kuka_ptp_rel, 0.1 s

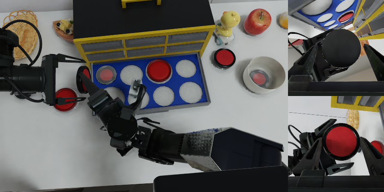R joints 70 132 -78 -54 -37 84, 301 172 148, 84 54 -4, 2 -11 -99, 67. L joints 0 101 -74 44 -57 -82, 307 190 149, 15 -84 -52, 92 -8 39, 85. Camera 74 50 656, 34 -2 -94, -7 -100 0

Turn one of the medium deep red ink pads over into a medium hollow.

R: PTP_REL {A1 -0.04, A2 -0.39, A3 0.53, A4 -0.22, A5 -0.01, A6 0.00}
R: GRIP(52.6)
L: PTP_REL {A1 0.18, A2 0.07, A3 0.02, A4 0.17, A5 -0.05, A6 0.37}
L: GRIP(85.8)
